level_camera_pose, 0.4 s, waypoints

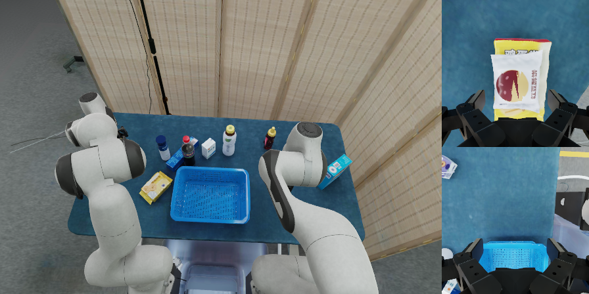R 257 892 431, 0 100 1, -4 1 -100, 85. L -494 1070 701, 0 100 -1, -91 0 -41, 85. Camera 1206, 2 84 54, 100 -2 0
R564723358500600501496501400085 L376768425500600499409500459085

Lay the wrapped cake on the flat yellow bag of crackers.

L377778424501600500409501460085
